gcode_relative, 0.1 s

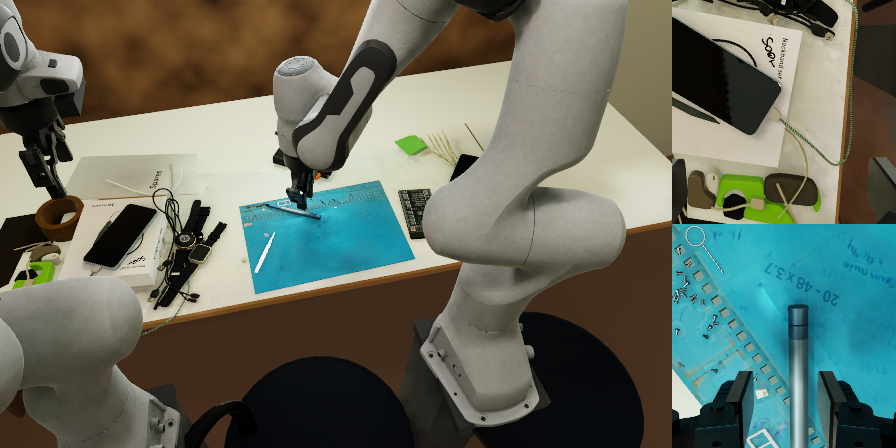R 401 -92 57, 0 0 -100, -83 56 0, 32. L 319 312 304, -4 2 -100, -100 1 4, 85. Camera -337 37 849, 62 -17 -76, -26 -96 0

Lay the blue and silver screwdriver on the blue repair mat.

G4 P0
